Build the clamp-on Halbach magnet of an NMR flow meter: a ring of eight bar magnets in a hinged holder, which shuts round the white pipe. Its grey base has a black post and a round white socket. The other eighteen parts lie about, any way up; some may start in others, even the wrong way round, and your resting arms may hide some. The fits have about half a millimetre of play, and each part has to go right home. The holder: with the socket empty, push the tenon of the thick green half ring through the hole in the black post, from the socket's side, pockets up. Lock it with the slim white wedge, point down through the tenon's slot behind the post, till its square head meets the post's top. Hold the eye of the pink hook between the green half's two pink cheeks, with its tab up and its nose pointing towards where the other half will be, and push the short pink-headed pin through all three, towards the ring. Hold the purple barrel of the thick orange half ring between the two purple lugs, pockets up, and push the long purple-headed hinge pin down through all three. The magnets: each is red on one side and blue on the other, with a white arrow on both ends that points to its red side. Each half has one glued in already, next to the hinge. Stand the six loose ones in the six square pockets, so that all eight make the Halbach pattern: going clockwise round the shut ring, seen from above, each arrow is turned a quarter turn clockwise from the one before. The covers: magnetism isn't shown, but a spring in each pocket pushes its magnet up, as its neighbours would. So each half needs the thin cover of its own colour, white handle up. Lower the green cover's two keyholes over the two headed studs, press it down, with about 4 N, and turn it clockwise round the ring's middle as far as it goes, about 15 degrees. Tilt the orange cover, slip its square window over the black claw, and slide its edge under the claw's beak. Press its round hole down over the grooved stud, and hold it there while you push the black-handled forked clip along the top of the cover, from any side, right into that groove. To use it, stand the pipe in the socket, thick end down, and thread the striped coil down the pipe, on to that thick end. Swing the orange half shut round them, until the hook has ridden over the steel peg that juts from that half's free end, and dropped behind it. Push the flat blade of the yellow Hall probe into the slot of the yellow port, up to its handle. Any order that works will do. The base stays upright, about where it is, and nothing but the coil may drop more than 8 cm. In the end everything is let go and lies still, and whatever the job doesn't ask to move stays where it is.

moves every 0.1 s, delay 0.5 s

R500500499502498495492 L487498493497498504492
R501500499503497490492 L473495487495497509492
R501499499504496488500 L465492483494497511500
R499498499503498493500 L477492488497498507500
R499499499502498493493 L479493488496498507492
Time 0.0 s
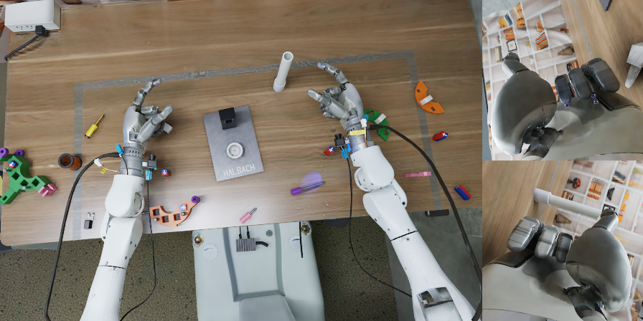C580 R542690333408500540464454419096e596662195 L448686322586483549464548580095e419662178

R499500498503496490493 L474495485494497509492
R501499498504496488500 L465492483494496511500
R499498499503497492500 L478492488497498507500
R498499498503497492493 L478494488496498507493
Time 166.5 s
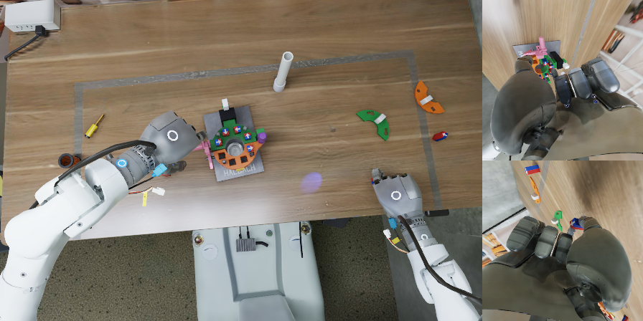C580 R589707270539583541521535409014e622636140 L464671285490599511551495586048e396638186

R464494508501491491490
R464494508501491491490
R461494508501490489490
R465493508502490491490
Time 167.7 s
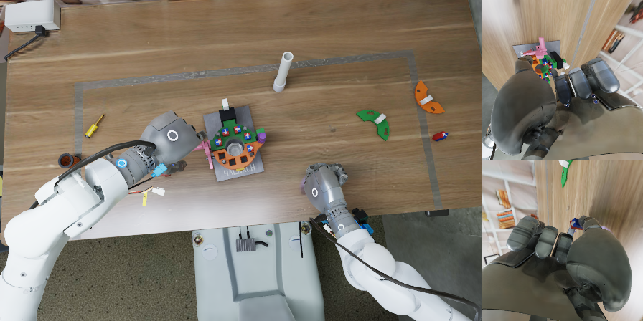C580 R552706278555559559564515424014e620649168 L464671285490599511551495586048e396638186

R491500504501498498490
R493504503
R494505502500498499490
R494504502
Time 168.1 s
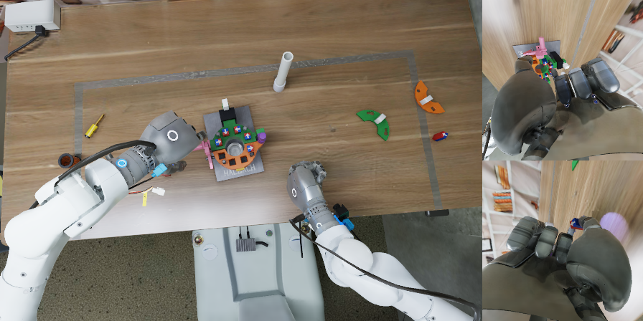C580 R541705280556553564573507432014e614654176 L464671285490599511551495586048e396638186

R494503504501498499490
R494503504
R494503503501498499490
R496500503
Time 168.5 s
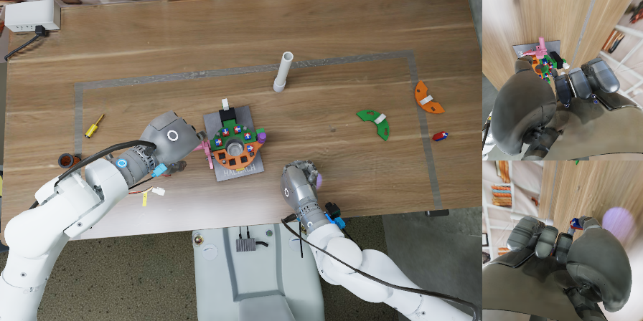C580 R539707280556551565574505433014e612656178 L464671285490599511551495586048e396638186

R497499502
R498497503
R498496503
R498496503
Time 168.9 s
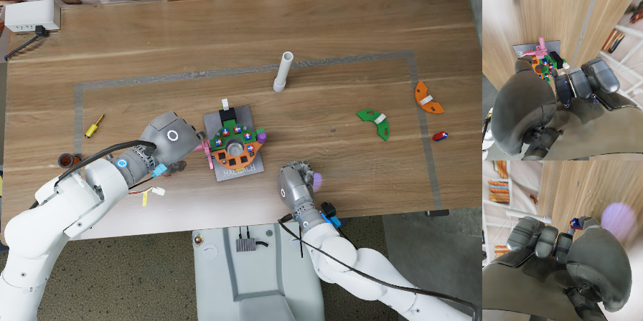C580 R538710280556550566575504434014e611657178 L464671285490599511551495586048e396638186

R498496503
R499497502
R499498501
hold
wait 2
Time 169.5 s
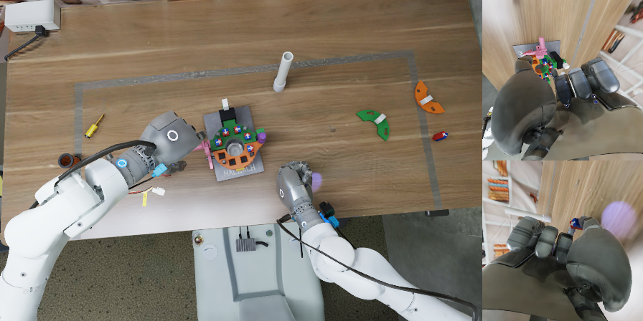C580 R537710281556549567575504434014e610657178 L464671285490599511551495586048e396638186

R500502500
R500505500
R500506500
R500508498
R500509498500501501490
R500508498
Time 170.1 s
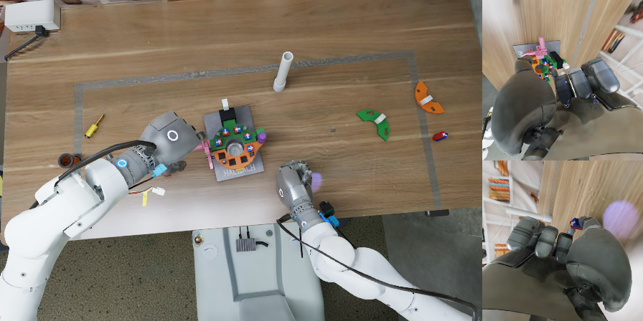C580 R537709281555549567576504435014e610657179 L464671285490599511551495586048e396638186

R500509497
R499509497
R500508497
R500507498
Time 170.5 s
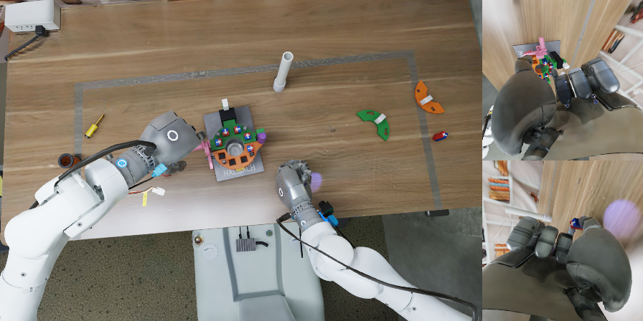C580 R537711281555549567575505434014e610658178 L464671285490599511551495586048e396638186

R500506498
R500506498
R500506498
R500505498
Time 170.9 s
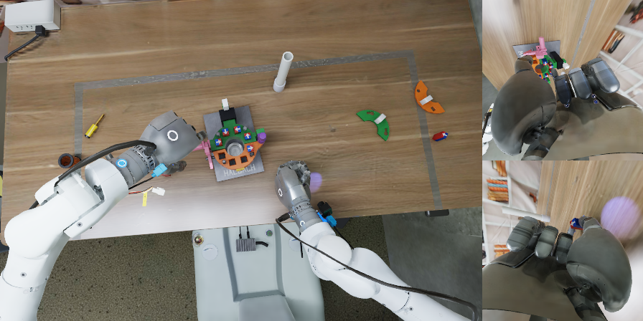C580 R537713281555549567575506434014e609658177 L464671285490599511551495586048e396638186

R500505498
R500504498
R500503498
R500502499
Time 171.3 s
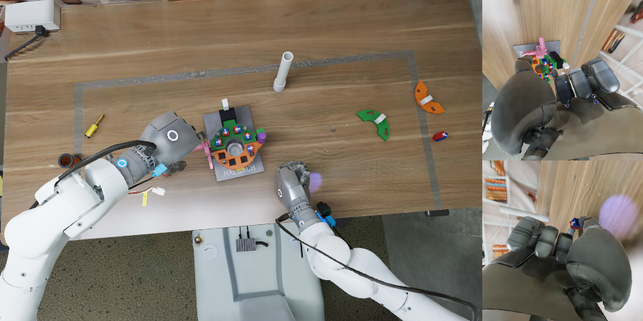C580 R537715281555549567575506434014e609659177 L464671285490599511551495586048e396638186

R500502499
R500502499
hold
hold
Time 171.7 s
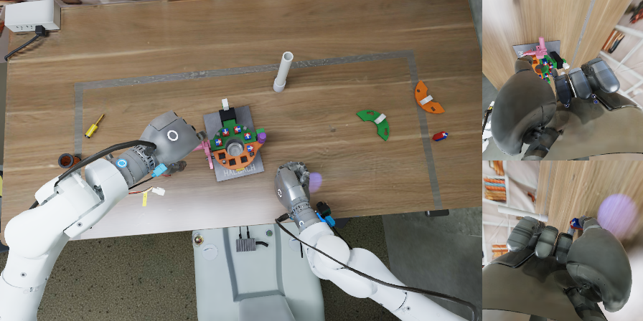C580 R537716281555549567575506434014e609659177 L464671285490599511551495586048e396638186

hold
hold
R500500500
hold
hold
hold
R500500500500500500522
R500500500500500500522
R500500500500500500516
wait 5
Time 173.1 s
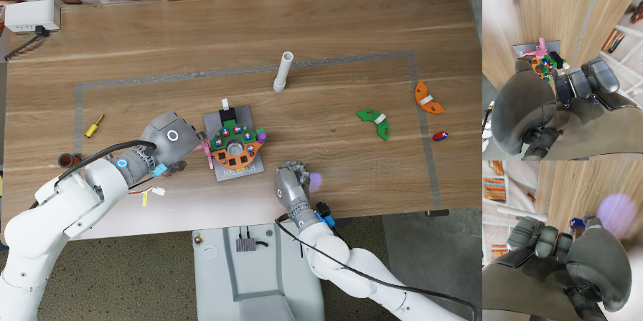C580 R537716281555549567575505434030e608659177 L464671285490599511551495586048e396639186

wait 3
R496492494 L513506498501501499493
R491485487500500501500 L527511496502502499493
R487480483500499502500 L538515491502503498500
R491487488 L528511492502503498500
R501481495499499504500 L527511493501503499500
R510472499498498507500 L530513495502502500500
R514461504500498508500 L539514493502503499500
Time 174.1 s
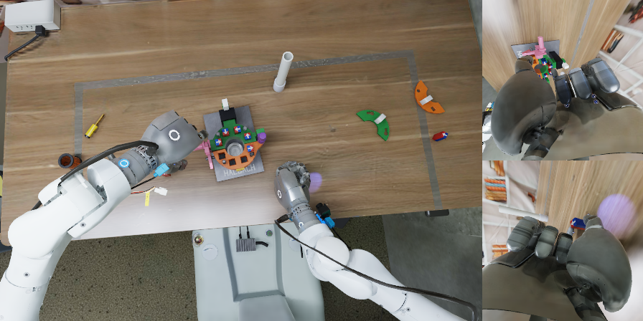C580 R536713279556549567575506434030e609659176 L468673285490599513551494586044e397640186

R510471505501500505500 L528509493501503499500
R517480508501503506500 L528510494500503499495
R526486509499505509500 L531512497501502501495
R536483515500507510500 L539515494500503501500
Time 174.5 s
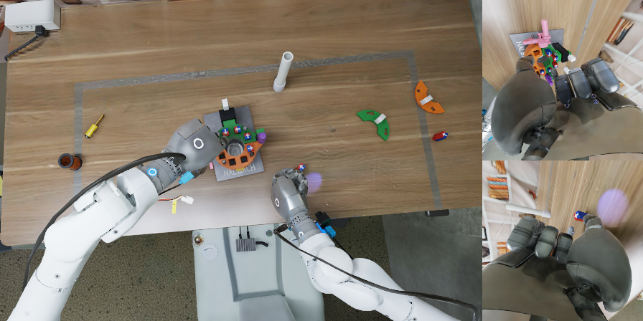C580 R534708275552554567576508435030e611657175 L477677284491598516553491584044e400645186

R525487511501505506500 L527510494
R526491511500505506500e513482494 L526509496500503500500
R529495512499506509500e513481492 L528512499500503502500
R539492518500509509500 L538515496500504501500
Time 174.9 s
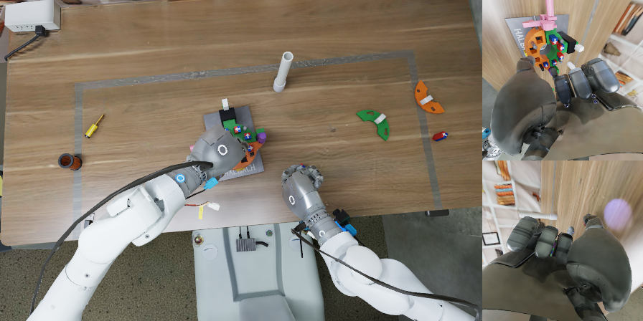C580 R540698277546561565573516433030e620649173 L490682282492598519556489582039e406650187

R527496511500506505500 L526510496
R527496511500506505500 L526511496499502501500
R530497512500507508500 L529513498500502502500
R539496517500509509500 L538515496499504502500
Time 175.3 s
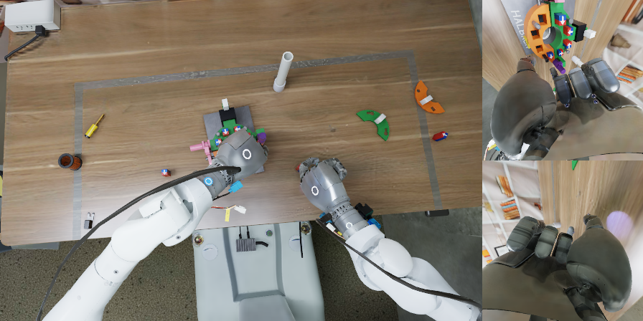C580 R549695280543566562567523429030e625642170 L499685281491598519558489581039e412653190

R527498512500506505500 L526511496499503501500
R527497512500506505500 L525510497500502501500
R530497512499507508500 L528513498500502502500
R539497514499509509500 L538515495499504502500e523501514
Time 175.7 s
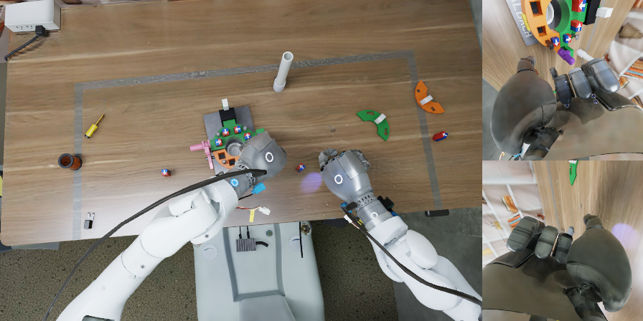C580 R561693285540572557555530422030e628638166 L512691280489597520561490578038e420657194

R527497510500506505500 L525510497499503502500e514499511
R526498509499506505500 L524510498500503502500
R528499509498506509500 L529512499500502502500
R537498512498508509500 L537515496500503502500
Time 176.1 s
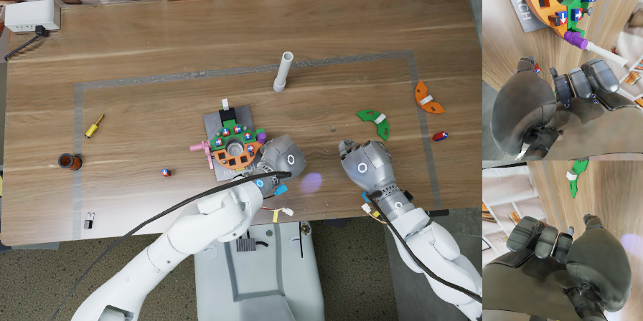C580 R572693289537577552545534417030e628637162 L522695279487597521564492576038e428659197

R527498508499506505500 L525510497
R527498507498506506500 L511505497
R531499508497506510500
R538498510498507510500
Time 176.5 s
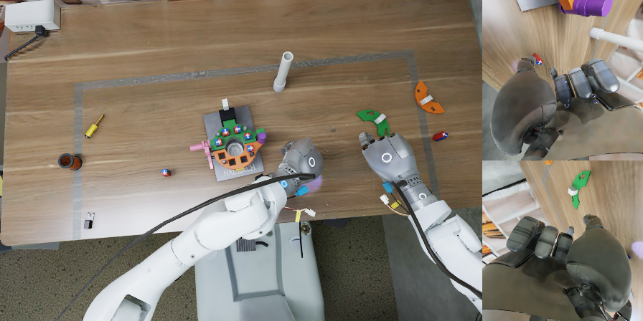C580 R582692293533582547533537413030e628637160 L533700279485597521567494574038e435659201

R539498509497508510500
R539499507496508511500
R537499507496507509500
R537500505496507510500
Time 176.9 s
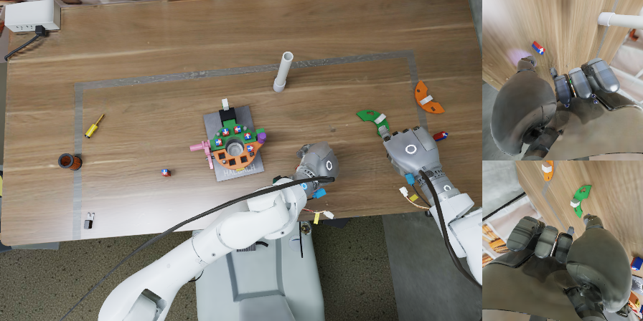C580 R591693294528586542523537410030e627637159 L539702278484596521568495573038e440659203

R538500504495507511500
R536500504496506509500
R536500505496507509500
R537502504495508512500
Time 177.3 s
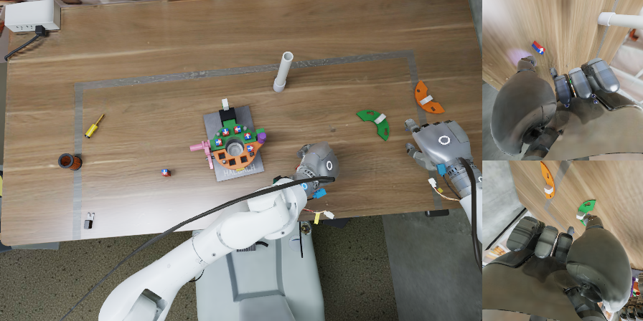C580 R607693297517592534506534406030e628637160 L539702278484596521568495573038e440659203

R533502503496507509500
R532504503496508509500
R528505503495509511500
R526505503496508508500
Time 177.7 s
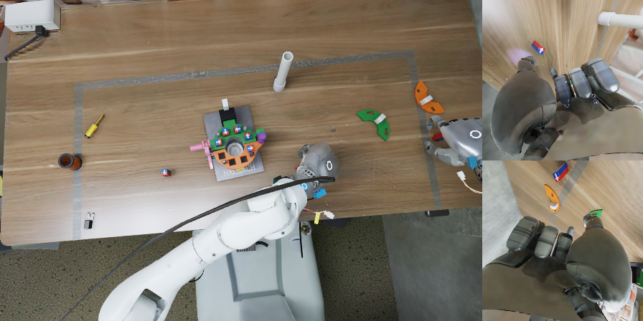C580 R619694298504596527494528404030e628636163 L540702278484596521568495573038e440659203

R519507503496508507500
R514508503496509507500e500500507
R513508503496509506500
R508506501497505504500
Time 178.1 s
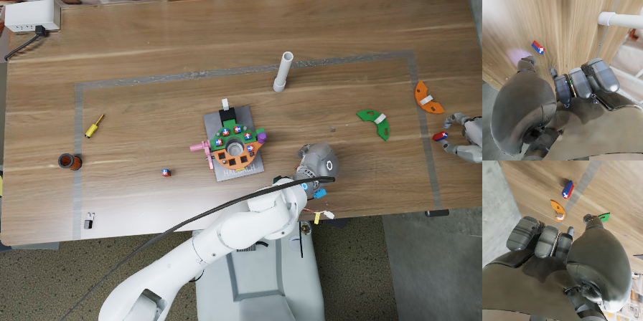C580 R632696299492597521478519404030e629636167 L540702278484596521568495573038e440659203

R506505501498505503500
R505505502498506503500
R504505502498506504500
R503504502499505504500
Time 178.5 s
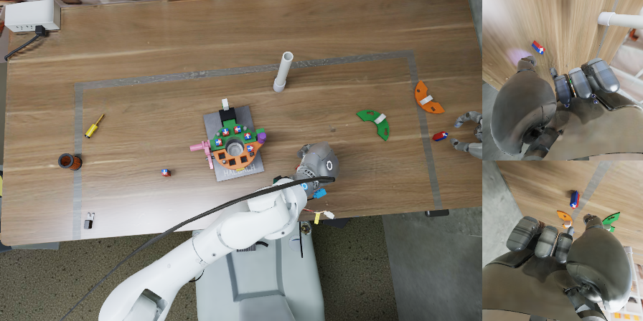C580 R638698300485597518466512407030e628637170 L540702278484596521568495573038e440659203

R504505502498505503500
R504505501498505503500
R501502502499503502500
hold
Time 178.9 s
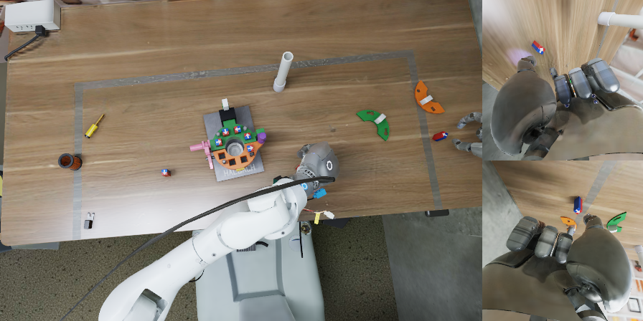C580 R641701300482597516458507409030e628638171 L540702278484596521568495573038e440659203

hold
hold
hold
hold
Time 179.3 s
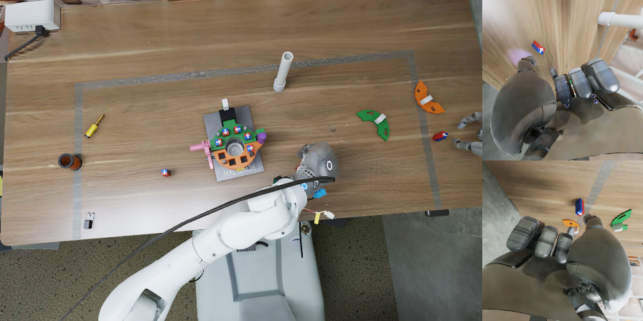C580 R642703300479597515452504412030e627639172 L540702278484596521568495573038e440659203

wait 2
L496510503
L494518504
L491521503
L493519501
L495516501
L495514501
L495512500499499501500
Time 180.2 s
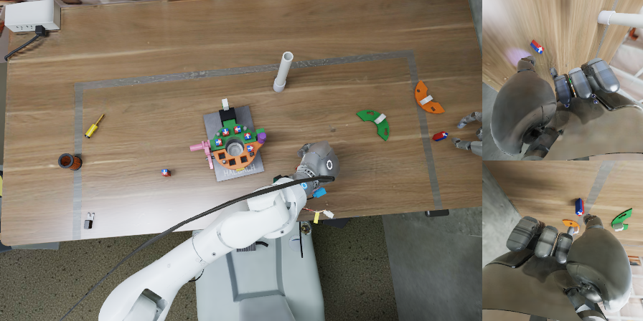C580 R642702301479597515452504412030e627639172 L540703279485596522568494573038e440659203

L496510500
L497510500
L498509500
L498509500
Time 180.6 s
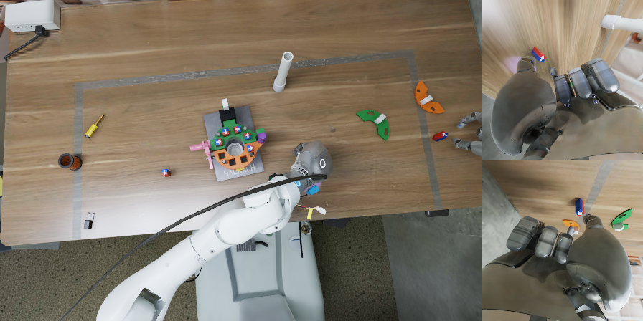C580 R642702301479597515452504412030e627639172 L538709280485596522568494573038e439660202

L498507500
L498505499499500500462
L499502499499500500462
L499501499500500500489
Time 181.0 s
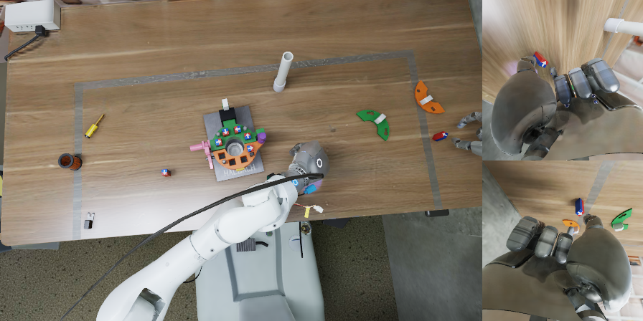C580 R642702301479597515452504412030e627639172 L537713281484596521568495573038e439660201

L499502499500500500489
L499502499500500500489
L499501499
L499501499
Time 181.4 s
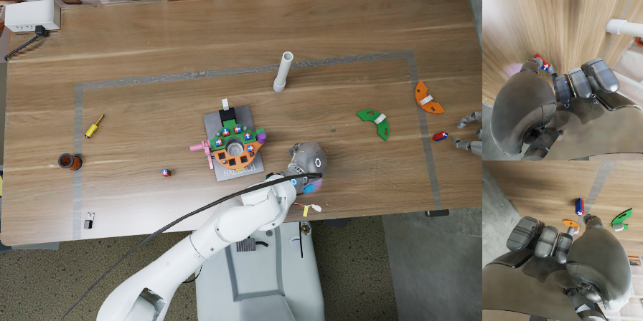C580 R642702301479597515452504412030e627639172 L536714281484596521568495573014e439660201

L499501499
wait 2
L496488500499501500490
L494474501499503500490
L481460507501509500490
L471452512502515499490
L460451517502517500490
L459450518502517500490
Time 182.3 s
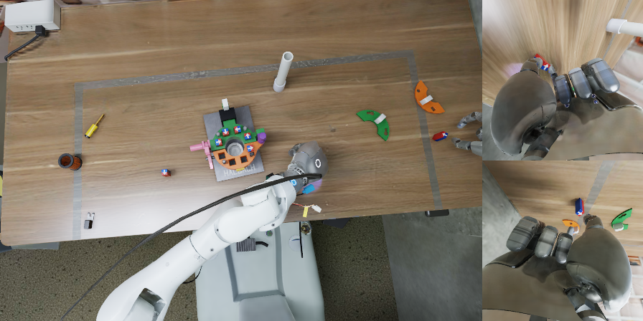C580 R642702301479597515452504412030e627639172 L536714279484597520568496573014e437659202

L459452518502516500490
L457455517501516500490
L454460516500516501490
L451464516500515501490
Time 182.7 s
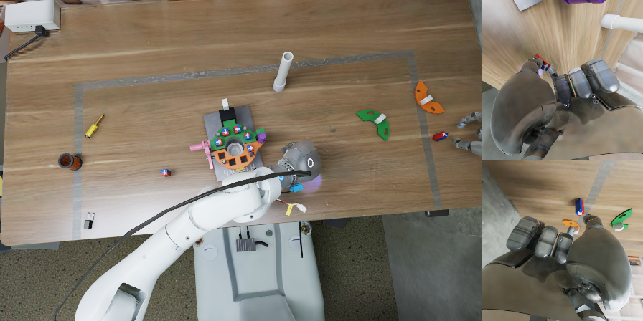C580 R642702301479597515452504412030e627639172 L528703279488597519579498561014e430653207

L454480513500510502490
L458492510499506502490
L464500506498505502490e487475506
L468504505498503501490e487477504
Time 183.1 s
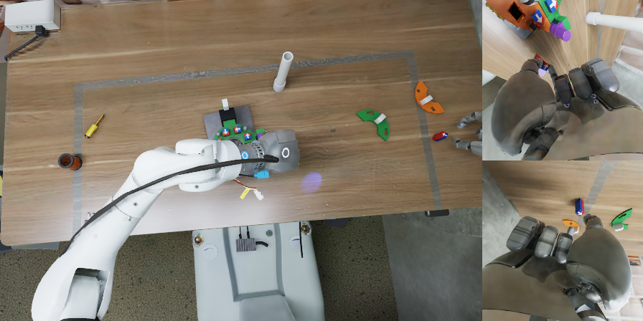C580 R642702301479597515452504412030e627639172 L513686282494598521592498539014e420640216

L472508504499501502490
L479510500499501502490
L485506500
L490503501499501500490e493485502
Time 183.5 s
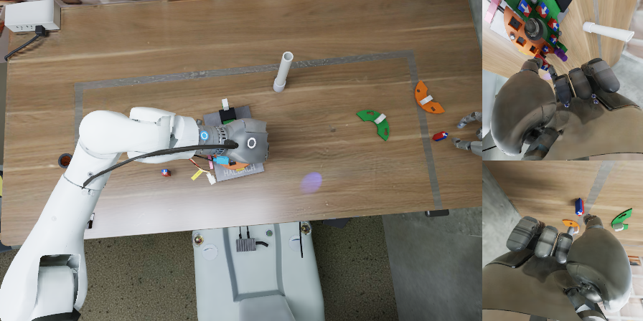C580 R642702301479597515452504412030e627639172 L494681286495598519597500525014e415628221

L495504502e492484502
L496506502
L498508500
L500506501
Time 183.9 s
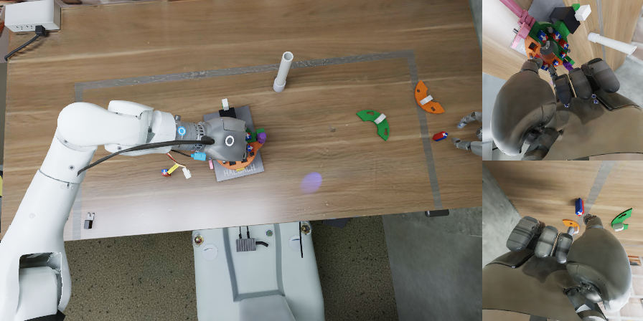C580 R642702301479597515452504412030e627639172 L484685286492598518597504523014e411623222

L500505501e497490502
L501505501e496488502
L498505501
L500503500
